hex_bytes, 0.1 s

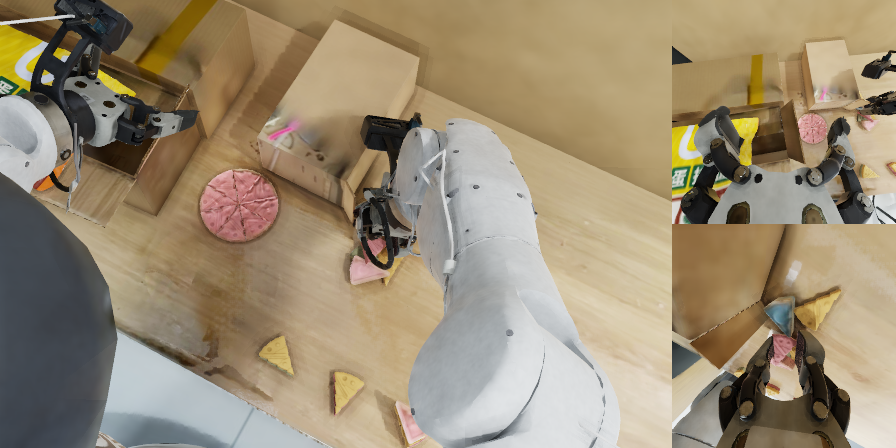R 53 941 362, -27 96 11, 96 27 1, 29. L -207 750 467, 48 56 68, 82 0 -58, 120. Camera 965, 0 93 37, 100 0 0

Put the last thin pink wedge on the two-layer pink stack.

7F97E57A38007F77FED22800800800800800800000
